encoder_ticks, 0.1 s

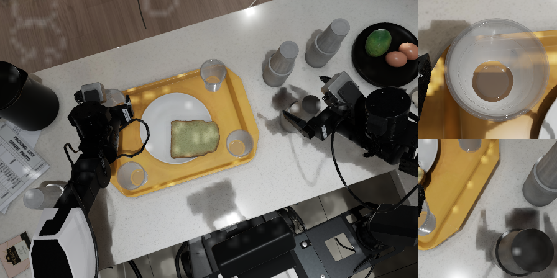R joints 29 64 -56 10 -12 -2, 331 -226 265, 78 26 -57, 32 -95 0, 101. L joints -21 115 -89 -4 13 0, 544 167 113, 76 -15 -64, -19 -98 0, 83. Camera 239 30 865, 16 -7 -99, -40 -92 0
2373,2773,1407,2159,1915,2028,101,1810,3353,1041,1998,2191,2051,83

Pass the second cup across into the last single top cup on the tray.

2373,2773,1407,2159,1915,2028,101,1807,3345,1027,2016,2194,2050,84
